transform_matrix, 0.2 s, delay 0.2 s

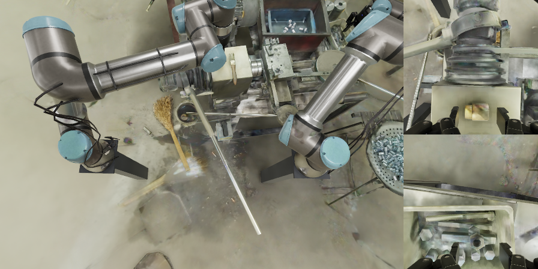R 720 -784 772, -5 14 -99, -96 -30 0, 57. L 380 -50 1045, 0 0 -100, 98 18 0, 54. Camera -184 -7 1885, 27 2 -96, 3 -100 -1
right matrix: 0.291 -0.955 -0.047 0.720 -0.945 -0.295 0.138 -0.784 -0.146 0.004 -0.989 0.772; gripper: 0.057
left matrix: -0.177 0.984 0.002 0.380 0.984 0.177 0.002 -0.050 0.002 0.002 -1.000 1.045; gripper: 0.054

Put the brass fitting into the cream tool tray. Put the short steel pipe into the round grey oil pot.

right matrix: 0.292 -0.955 -0.040 0.716 -0.947 -0.295 0.126 -0.784 -0.132 0.001 -0.991 0.921; gripper: 0.056
left matrix: -0.375 0.927 0.002 0.387 0.927 0.375 0.003 0.106 0.002 0.002 -1.000 1.088
